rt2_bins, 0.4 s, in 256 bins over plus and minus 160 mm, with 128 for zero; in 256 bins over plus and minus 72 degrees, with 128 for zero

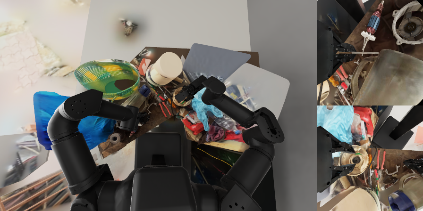R 465 -160 145, -7 9 -99, 79 61 0, 44. L 295 102 40, 5 -20 -98, 99 -14 8, 8. Camera 263 11 967, 15 1 -99, 5 -100 0

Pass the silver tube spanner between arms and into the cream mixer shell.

0 128 127 131 128 128 128 150 128 128 128 128 128 128 255
